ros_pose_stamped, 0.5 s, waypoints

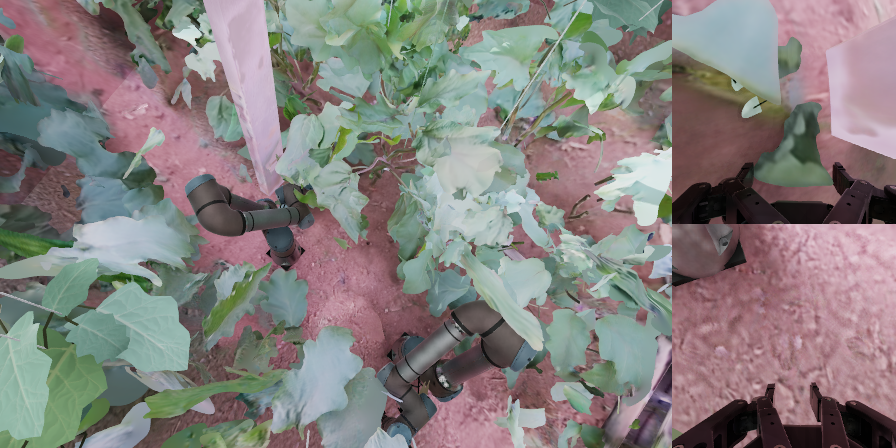R -281 -452 89, 0 2 -100, -31 -95 -2, 42. L 301 534 70, 17 44 -88, 13 88 46, 87. Camera -280 -187 1758, 29 24 -92, 64 -77 0
right_pose: {position: {x: -0.2810, y: -0.4515, z: 0.0886}, orientation: {x: -0.987, y: 0.159, z: 0.002, w: 0.008}}
right_gripper: {position: 0.0423}
left_pose: {position: {x: 0.3008, y: 0.5337, z: 0.0702}, orientation: {x: 0.086, y: 0.966, z: 0.232, w: 0.069}}
left_gripper: {position: 0.0873}

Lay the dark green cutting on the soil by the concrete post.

right_pose: {position: {x: -0.2811, y: -0.4515, z: 0.0886}, orientation: {x: -0.987, y: 0.159, z: 0.002, w: 0.008}}
right_gripper: {position: 0.0417}
left_pose: {position: {x: 0.2958, y: 0.5161, z: 0.0997}, orientation: {x: 0.089, y: 0.965, z: 0.238, w: 0.059}}
